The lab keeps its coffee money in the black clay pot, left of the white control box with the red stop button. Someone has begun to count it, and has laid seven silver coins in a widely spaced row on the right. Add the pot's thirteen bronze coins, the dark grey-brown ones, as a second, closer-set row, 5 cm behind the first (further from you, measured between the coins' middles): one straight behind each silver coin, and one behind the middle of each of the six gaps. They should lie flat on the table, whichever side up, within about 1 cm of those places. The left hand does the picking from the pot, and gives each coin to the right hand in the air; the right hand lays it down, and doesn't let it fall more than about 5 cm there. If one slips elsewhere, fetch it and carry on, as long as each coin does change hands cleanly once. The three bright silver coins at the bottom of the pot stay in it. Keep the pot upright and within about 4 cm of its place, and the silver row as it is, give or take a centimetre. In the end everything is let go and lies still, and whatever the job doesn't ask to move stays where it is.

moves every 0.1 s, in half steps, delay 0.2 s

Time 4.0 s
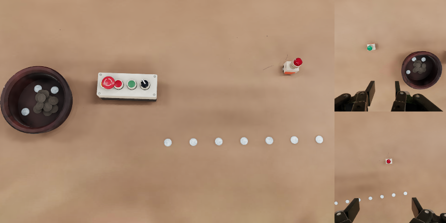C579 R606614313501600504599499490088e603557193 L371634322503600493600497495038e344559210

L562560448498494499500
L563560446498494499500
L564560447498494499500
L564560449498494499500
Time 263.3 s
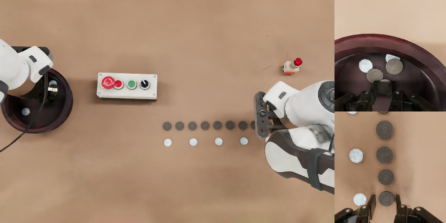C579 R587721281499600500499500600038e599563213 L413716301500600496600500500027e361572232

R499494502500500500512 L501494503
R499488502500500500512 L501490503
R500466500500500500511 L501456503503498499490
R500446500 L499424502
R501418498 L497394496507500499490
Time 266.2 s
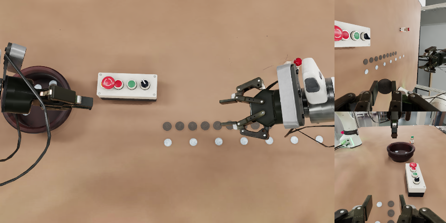C579 R536665281412548498498501600050e603557189 L461662286589546498546411501027e353559208

R407494534502498537500 L584486515505494460490
R402496534502498537500 L585486518504494457490
R410500533501498534500 L579490522504494462490
R407504534501498534500 L580492524505494460490
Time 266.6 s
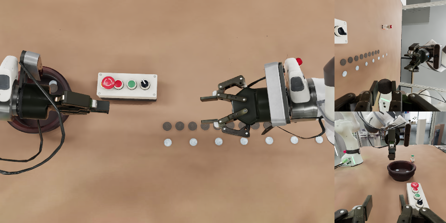C579 R522660281404528498498501600050e600558197 L473659283597526498526403501027e356562215

R402504534501500538500 L582492528504492457490
R414508533501500534500 L572494530504492462490
R413514530502500528500 L551502532505490473490
R417518532502500523500 L530504533504490484490
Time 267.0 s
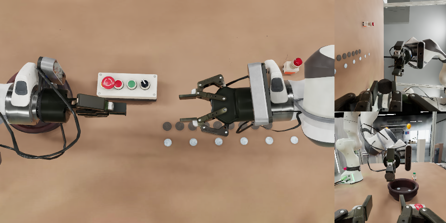C579 R509656282401510497497501600050e597560205 L484657281600506497506400501027e359566222

R419516531502502519500 L516500535504490491490
R430516528502502514500 L509494531504490496490
R440520526503502508500 L505492530504490496490
R449520526504502506500 L504494527504490496490
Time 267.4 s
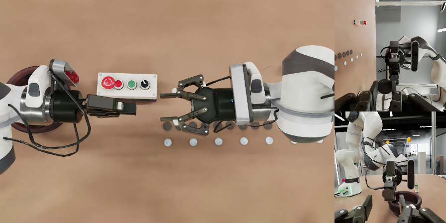C579 R500656282400500496496501600050e593563212 L487658282600502496502400502027e361569227

R456520525 L503498521504492497490
R461520525 L504502515503494499490
R470524525 L502506510
R470526525 L501506507
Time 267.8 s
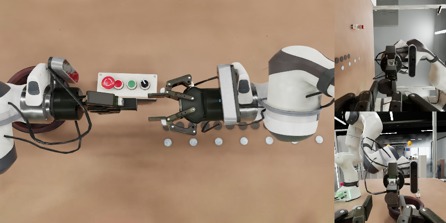C579 R493655282400497496496501600050e591564214 L487657285600500500500400500027e361569228

R470526525 L500506504
R467528526 L498504504
R465528525
R469530527
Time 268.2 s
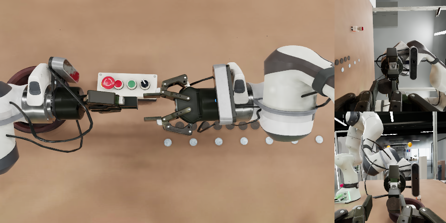C579 R491654282400496495495501600050e590564214 L487658286600500501500400500027e361570228

R475532528
R479532528
R482532527
R484532528
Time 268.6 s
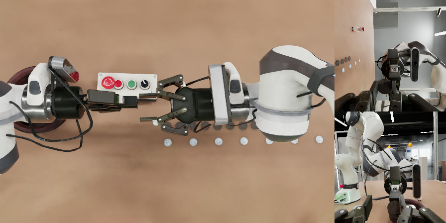C579 R490654282400496495495501600050e590565215 L487658286600500501500400500027e361570229

R482532527
R485528521
R490522515
R496514509
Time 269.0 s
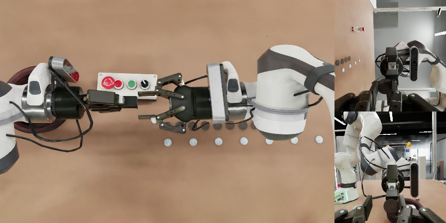C579 R488656284400496496496500600050e589565216 L487658286600500501500400500027e361570229

R502504505
R505496503
R505492498
R504490496
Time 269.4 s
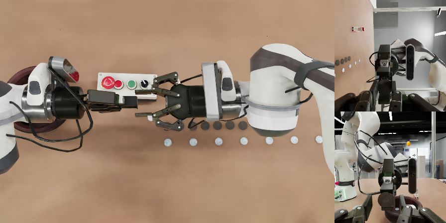C579 R487659285400497497497500600050e587567219 L487658286600500501500400500027e361570229

R504490493
R504490493
R504490493
R503492495
R505492494
R505496494
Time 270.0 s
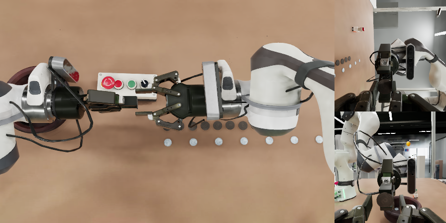C579 R487658286400497497497499600050e587567219 L487658286600500501500400500027e361570229

R505498494
R504500493
R503502495
R502502496
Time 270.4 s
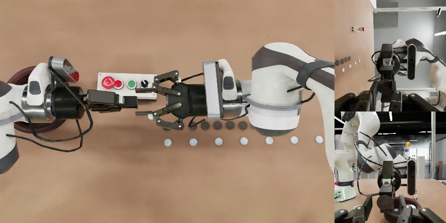C579 R487658286400497497497499600050e588567219 L487658286600500501500400500027e361570229

hold
hold
hold
hold
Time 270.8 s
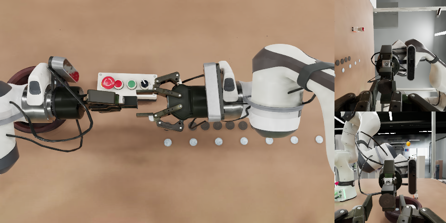C579 R487658285400497497497500600050e588567218 L487657286600500501500400500027e361570228

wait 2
R499498502500500500460
R498500504500500500460
R498500504500500500460
R498500504500500500468
R497500501500498500472
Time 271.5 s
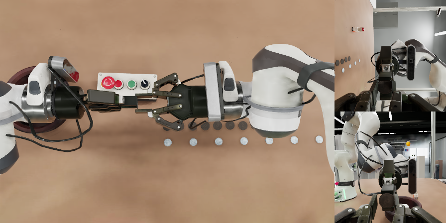C579 R488658285400497497497500600030e588567218 L487658286600500501500400500027e361570228

R497500501500498500472
R497500501500498500472
hold
L498502499500500500514
L498502499500500500511
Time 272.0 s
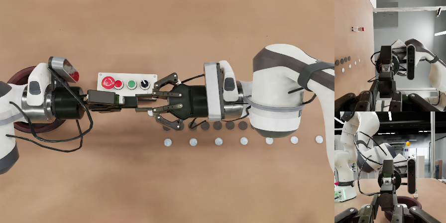C579 R488658285400497497497500600028e588567218 L487657286600500501500400500027e361570228

R527504500499498493490 L470502501498500508511
R557506502501498485490 L441504502497502514507
R572508503500500482490 L430502501497502519500
R593510502503502472490 L417498501495504527500
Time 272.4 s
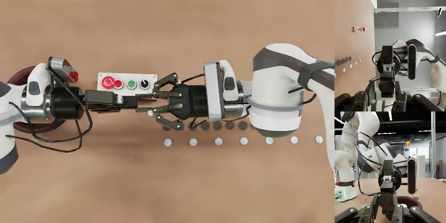C579 R489658285400499496496500600028e589566217 L485659286600502501502400500038e360568227

R603514496502504465490 L415498500495506533500
R593514489502504465490 L428498497495506533500
R596514483502504465490 L429500498495506533500
R599518480501502462490 L430506496494506535500
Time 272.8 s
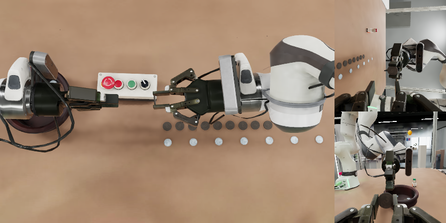C579 R501660288401512496496501600028e592563213 L474659287599517500517401501038e356564220

R598522482503502463490 L434510498495506533500
R602524484503504463490 L432512502494506535500
R604526485502504465490 L431514503494506535500
R605528483502504465490 L430514505494506535500
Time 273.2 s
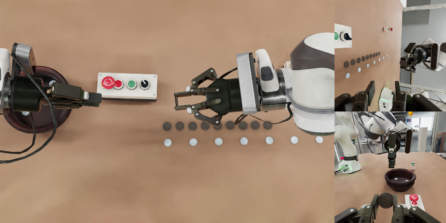C579 R514662287405530496496500600028e597560204 L464661288594534497534406503038e353561213

R607530482502502465490 L432516506494504535500
R607532482502502465490 L432518506494504535500
R607532482500502464490 L433520504494504535500
R578524483502502474490 L453514504496504525500
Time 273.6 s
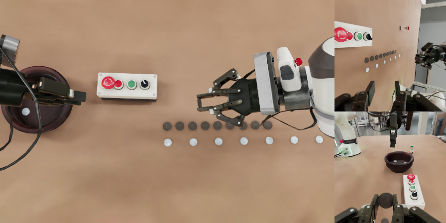C579 R526666287411545496496501600028e600558199 L454663289587549495549413504038e351559208

R576524482502502474490 L453516504496504525500
R583530481503502472490 L451522504495504527500
R597538481501502467490 L441526506495504533500
R575528484501502476490 L456518507495504524500
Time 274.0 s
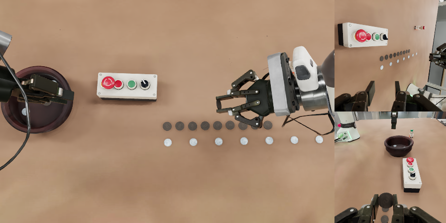C579 R538669286418557497497501600028e602557194 L446665290579560493561421504038e350558206

R576528482502502474490 L455518509495504524500
R581532482503502472490 L453522508495504529500
R594540482503502468490 L447526512495504533500
R599544480502502465490 L445528515494504535500
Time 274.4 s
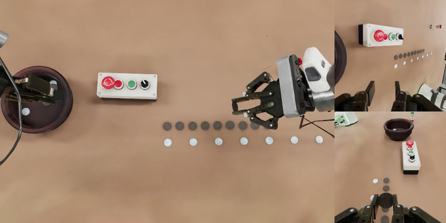C579 R549674286427568497498501600028e603557191 L439668290570571490571430505038e349558205

R602546480502500465490 L448528519494504535500
R598546480502500465490 L450528520494506535500
R594550478503500463490 L454534520492506534500
R593552480501500462490 L455540518491506536500
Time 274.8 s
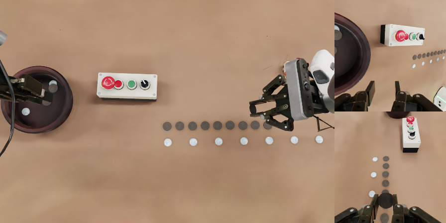C579 R563680285439580498498501600028e603557190 L429673291556582488583444505038e349558205

R585552478502500465490 L460542518489506535500
R581556478501500462490 L462550519488506537500
R580562480502500461490 L463556520487506538500
R570558481500498464490 L470554519487506534500
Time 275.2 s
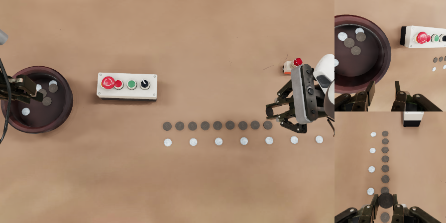C579 R576687285455589499499501600028e604557189 L421677292539591487592461504038e349558206

R567566482501498462490 L473560518487506536500
R569576483500498460490 L473564518487508540500
R556572486499498466490 L480558517488506537500
R547580486497498465490 L487566518488506532500
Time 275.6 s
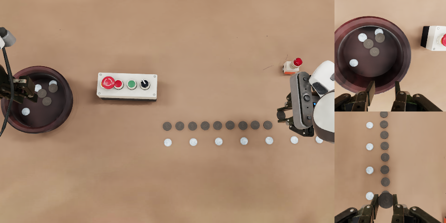C579 R588694283475597501500499600028e603557190 L413685293520597484598480503038e351560213

R541582489496498467490 L487572516490504529500
R538580490498498468490 L486574515489504526500
R527564491497498479490 L491558513493504519500
R521558490497498487490 L496540512494502513500
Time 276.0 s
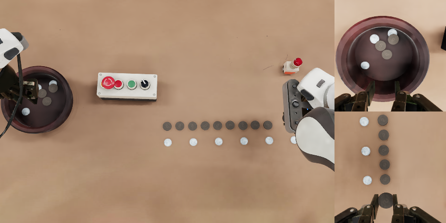C579 R593701283491600501500499600028e602557194 L411692294508598481600493502038e353563219

R516552490497496492490 L501522512496502509500
R515550492496496494490 L501512512496502507500
R513548491498496495490 L503508513496502507500
R512540490 L501508512496502507500
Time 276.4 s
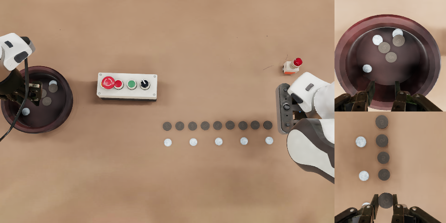C579 R596708283498600501501499600028e602559200 L410697294504598479600497502038e355565223

R509536491 L503510508496502507500
R508536488 L504512506
R508536488 L503510504
R508534488 L502506501
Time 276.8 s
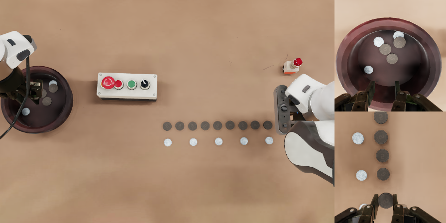C579 R596711283499600501500499600028e601559204 L410697296500598479600500501038e356566224

R508534488
R508532488 L496496498
R508528488 L496494498
R508526488 L497494496
